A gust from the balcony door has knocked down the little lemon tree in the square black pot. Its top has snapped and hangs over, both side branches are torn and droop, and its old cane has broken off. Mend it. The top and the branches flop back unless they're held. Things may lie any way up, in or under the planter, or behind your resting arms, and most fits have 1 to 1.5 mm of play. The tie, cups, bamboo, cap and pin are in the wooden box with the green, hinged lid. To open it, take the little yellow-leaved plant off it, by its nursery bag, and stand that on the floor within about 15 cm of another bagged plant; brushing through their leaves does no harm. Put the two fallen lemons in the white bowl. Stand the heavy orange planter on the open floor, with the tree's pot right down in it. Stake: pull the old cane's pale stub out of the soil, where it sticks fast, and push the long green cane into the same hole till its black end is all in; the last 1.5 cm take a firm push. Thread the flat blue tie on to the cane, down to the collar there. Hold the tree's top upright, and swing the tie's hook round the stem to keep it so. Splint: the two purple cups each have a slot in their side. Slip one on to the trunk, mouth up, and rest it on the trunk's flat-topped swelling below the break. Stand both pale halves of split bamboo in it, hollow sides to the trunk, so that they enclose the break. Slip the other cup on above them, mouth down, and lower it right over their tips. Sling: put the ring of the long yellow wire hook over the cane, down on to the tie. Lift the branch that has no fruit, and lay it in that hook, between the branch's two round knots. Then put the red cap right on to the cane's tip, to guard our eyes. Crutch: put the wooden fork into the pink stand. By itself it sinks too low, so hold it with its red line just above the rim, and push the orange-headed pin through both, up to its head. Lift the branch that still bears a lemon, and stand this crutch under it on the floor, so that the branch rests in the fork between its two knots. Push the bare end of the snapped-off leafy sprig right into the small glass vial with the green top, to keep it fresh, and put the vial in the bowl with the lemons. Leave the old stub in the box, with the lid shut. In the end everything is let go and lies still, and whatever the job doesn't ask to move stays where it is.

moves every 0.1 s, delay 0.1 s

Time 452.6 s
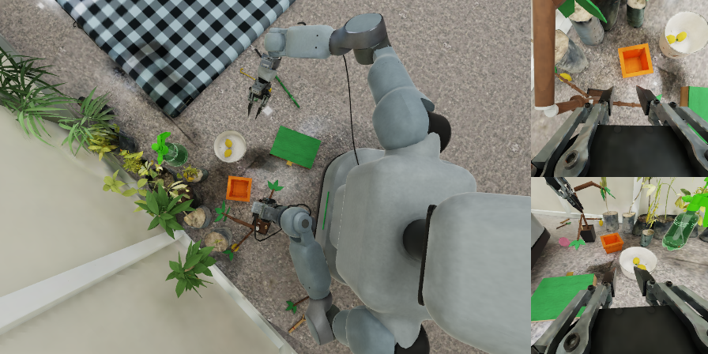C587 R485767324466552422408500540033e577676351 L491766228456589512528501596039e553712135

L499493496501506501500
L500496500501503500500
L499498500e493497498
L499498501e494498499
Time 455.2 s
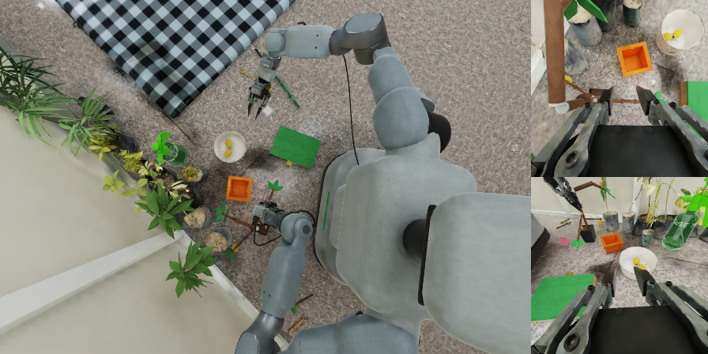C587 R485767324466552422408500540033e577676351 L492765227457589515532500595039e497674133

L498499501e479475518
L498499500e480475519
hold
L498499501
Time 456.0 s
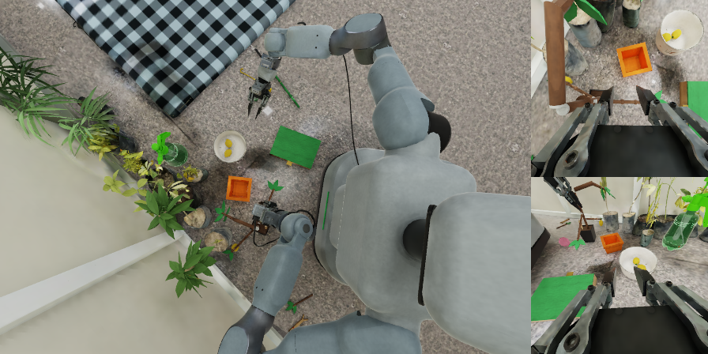C587 R485767324466552422408500540033e577676351 L492764227457589515533500594039e489663140

hold
L501478497500499500500
L502456493499497499500
L501449494501497500500
L500454496502497500500e491466497
L502470493500497499500e491468502
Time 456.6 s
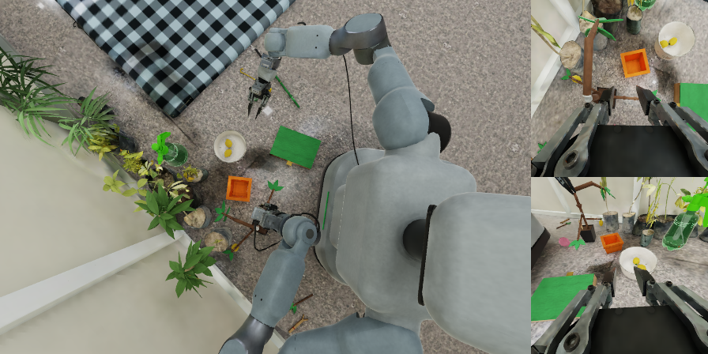C587 R485767324466552422408500540033e577676351 L493750224457590513529500596039e487657137

L499479494500498501500
L505486482500494499500
L508486472499490498500e500477490
L507489475499491498500e497473496
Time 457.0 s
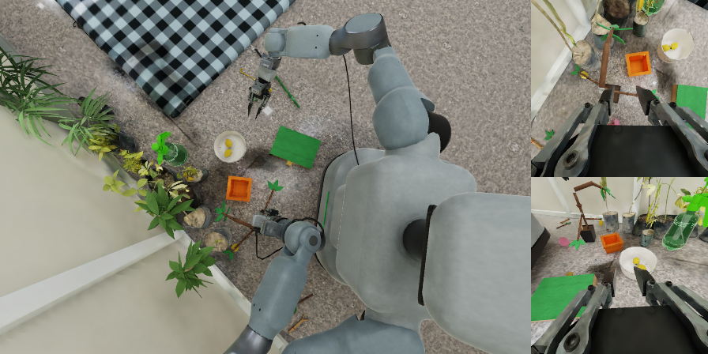C587 R485767324466552422408500540033e577676351 L495742218458590509521500598039e486648136

L504492482500494500500
L503498487500496500500
L503503490499497499500e498488502
L502513492e496492507
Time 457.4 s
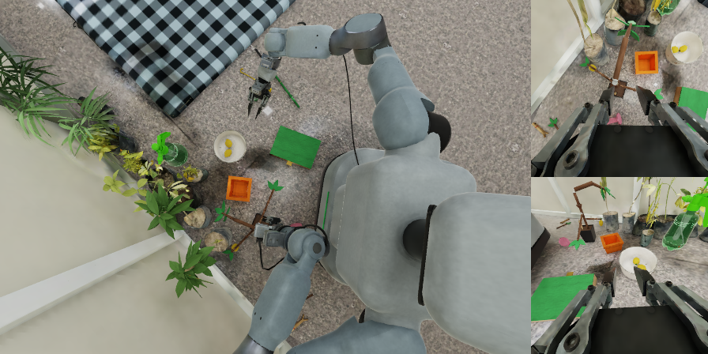C587 R485767324466552422408500540033e577676351 L497740211459591505512500599039e486642134

L501521493500498500500
L502524492
L503522493499498499500
L502518495
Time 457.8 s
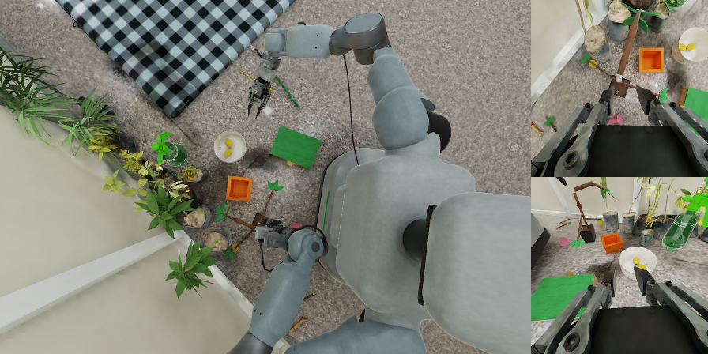C587 R485767324466552422408500540033e577676351 L497747209459591504510500600039e485643136

L502515497
L502512497500499499500
L501510497
L500508497e499503503
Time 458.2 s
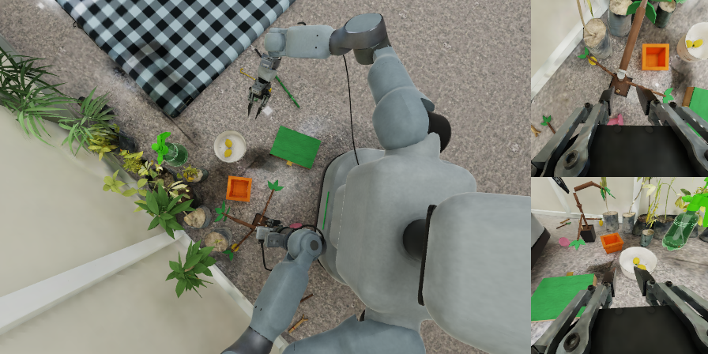C587 R485767324466552422408500540033e577676351 L498752208460591503509500600039e485646136

L500508497499498500500e499504503
L500508498
L501508499
L500504499
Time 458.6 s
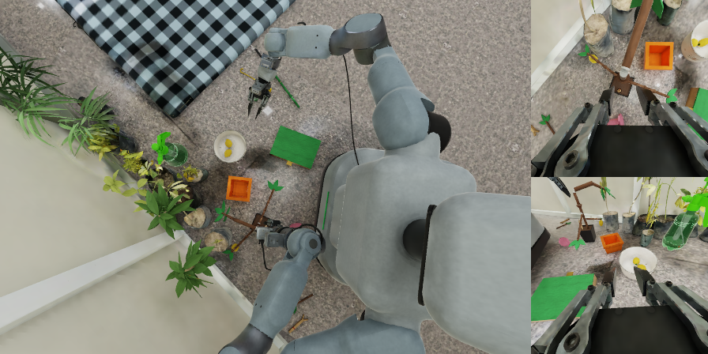C587 R485767324466552422408500540033e577676351 L498756207460591502507501600039e485648137

L501502499
hold
hold
L494505500
L490509501
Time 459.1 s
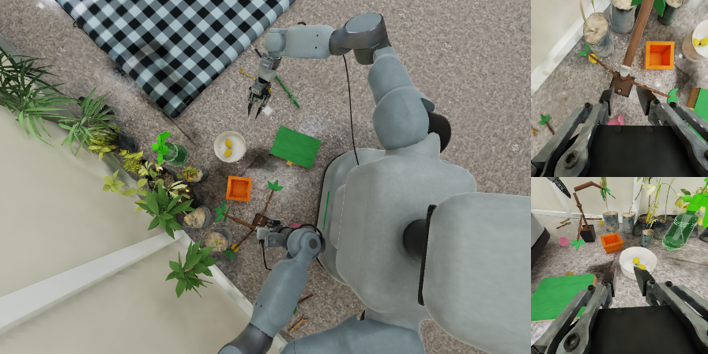C587 R485767324466552422408500540033e577676351 L498756207460592502507501600039e485648137

L488509499
L493505499
L494504499
L494505500
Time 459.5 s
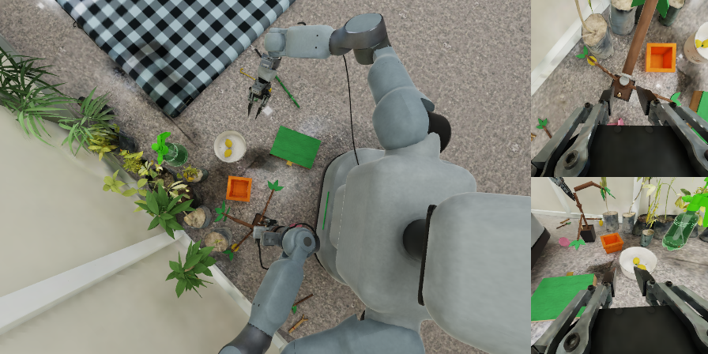C587 R485767324466552422408500540033e577676351 L495759207460591502507501600039e486649136

L493505500
L494504500e504505493
L494505500e505506492
L494505499
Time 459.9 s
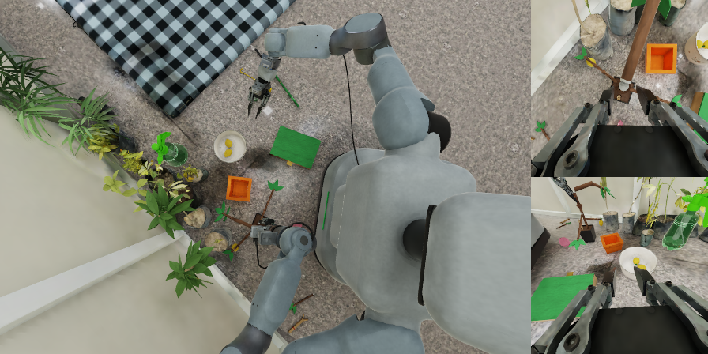C587 R485767324466552422408500540033e577676351 L493761207460592502507501600039e487650135

L495502500501499500461
L497500500501499500461
L499500499500500500474
L500500500500500500487
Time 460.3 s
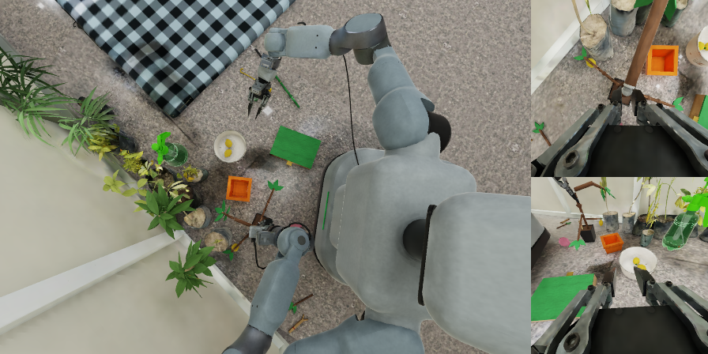C587 R485767324466552422408500540033e577676351 L491762207460592502507500600014e487650134

L500500500500500500487
L500500500500500500487
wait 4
L500485500
L500470501
L498476503
L497489505
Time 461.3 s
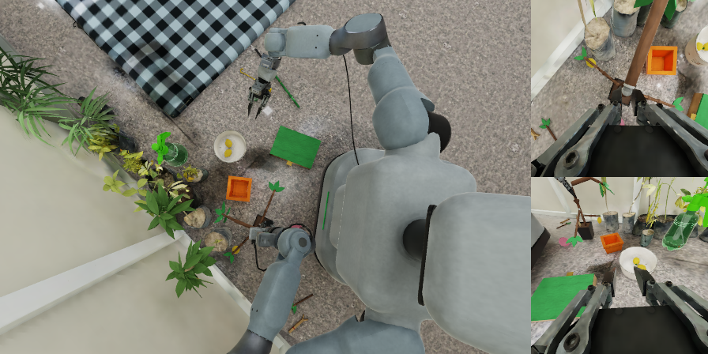C587 R485767324466552422408500540033e577676351 L492756207460592502507501600014e487648133

L499498501
L499498500
L498498500
L498498501
L498498501
L498498501
L498498501
L498498501
L499498501
hold
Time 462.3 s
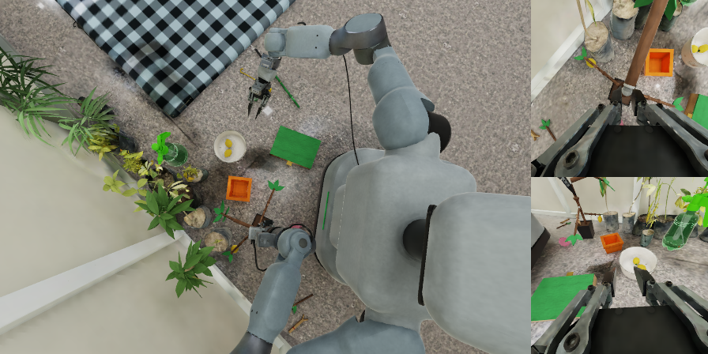C587 R485767324466552422408500540033e577676351 L491755207460592502507501600014e487646133

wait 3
L499484517
L498468534
L494462551502507501490
L492466550502512501490e485471536
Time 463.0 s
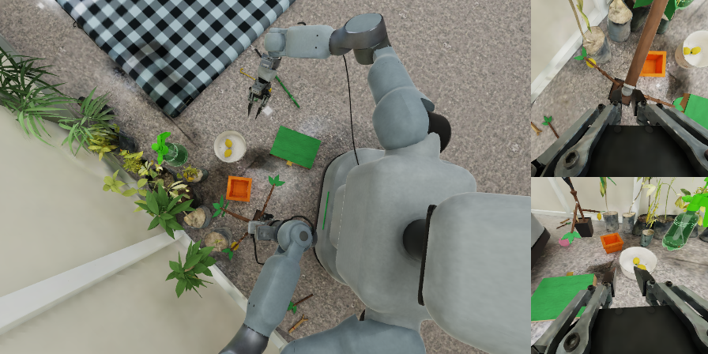C587 R485767324466552422408500540033e577676351 L492747215461592502508501600014e484644139

L491480540501515501490e488468530
L489488534501518502490
L491497524499517501490
L493500522499517501490e498484510
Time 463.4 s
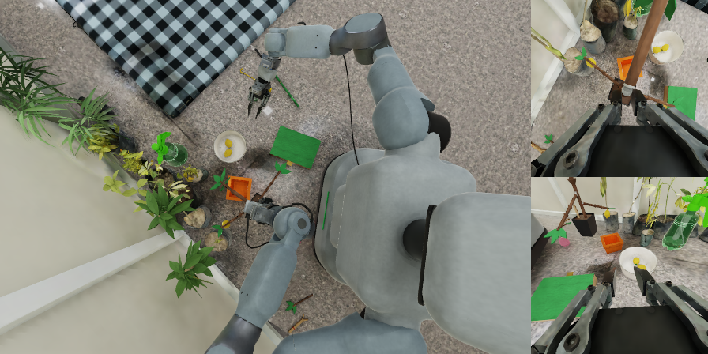C587 R485767324466552422408500540033e577676351 L489739232462592512531500595014e480634149

L492501520500517501490e499484506
L491500517500517501490
L491501513500517501490
L490500511500517501490
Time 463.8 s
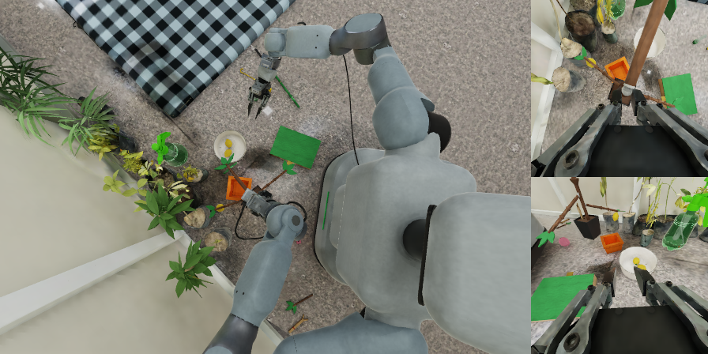C587 R485767324466552422408500540033e577676351 L487739240466591522555500584014e480629151

L490501509499516500490
L490500509499516500490
L490500508500516501490
L489500506500516501490
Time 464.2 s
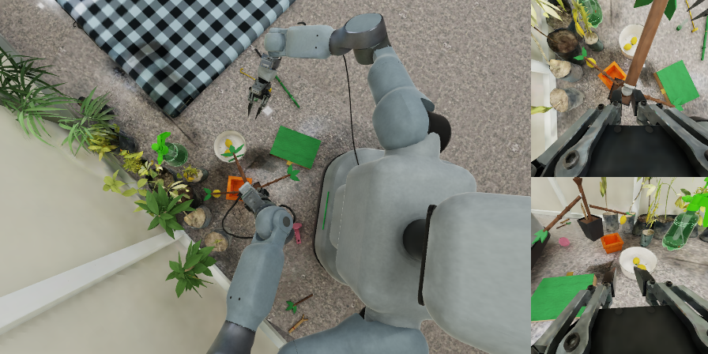C587 R485767324466552422408500540033e577676351 L485739246473592530575500567014e481624149

L491501504500516500490
L490501504500516501490
L489501503499516501490
L490501503499516500490
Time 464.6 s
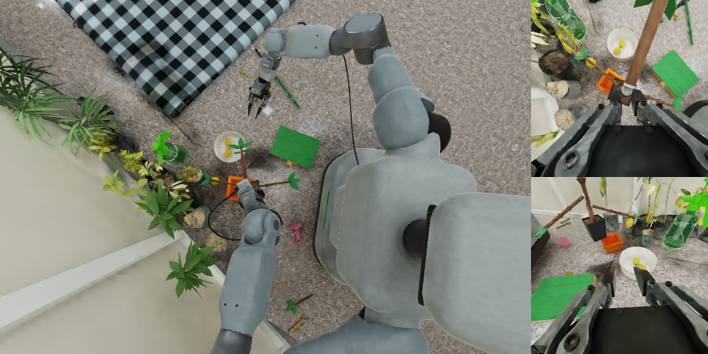C587 R485767324466552422408500540033e577676351 L483739249482591537589500545014e482620147

L489501502500516500490
L489501502500516501490
L490501500499516501490e501479512
L491501500499516500490e501476517
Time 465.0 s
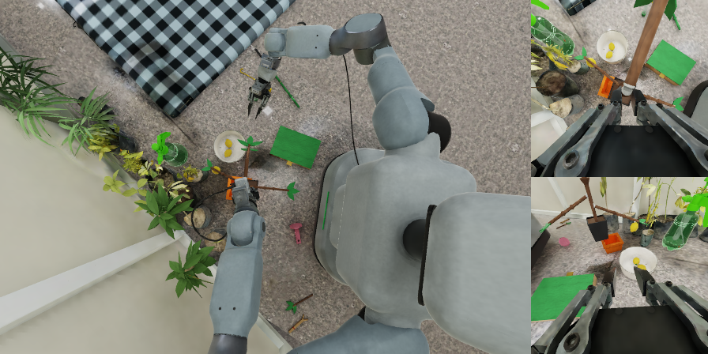C587 R485767324466552422408500540033e577676351 L481739251492591540598500521014e482616148

L489500500499516501490
L487501499500516501490
L490500500500517501490
L491501499499516501490e500491513
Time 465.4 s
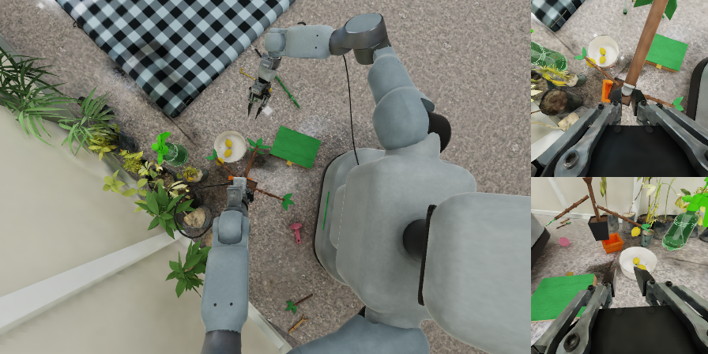C587 R485767324466552422408500540033e577676351 L479739251502591541600500495014e482610153

L490501500500516501490
L490501499500516500490
L490501498499516500490
L490500499500517501490
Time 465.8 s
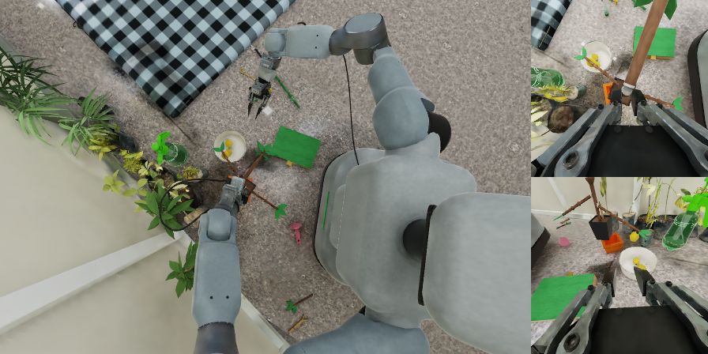C587 R485767324466552422408500540033e577676351 L478740251513591539595500470014e482608158

L490500499500517501490e498505507
L491500497499516501490e497508505
L493501500500516500490
L494500502501516500490
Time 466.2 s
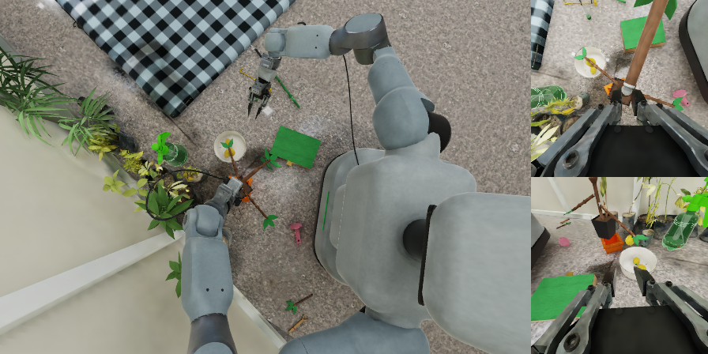C587 R485767324466552422408500540033e577676351 L476739250522592534584500446014e481609161

L493502500500516500490
L493503497500516500490
L494504497500517500490e496516506
L494504497499517500490e495519504
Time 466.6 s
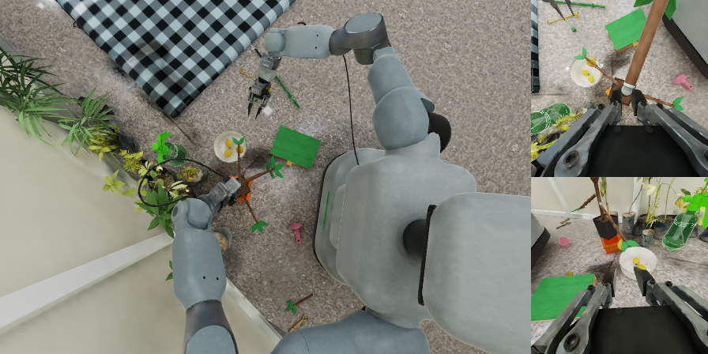C587 R485767324466552422408500540033e577676351 L474740250530591528567501426014e480611167

L495503501500516499490
L495502502501516500490
L495503500501516500490
L496503498500516500490e497518507
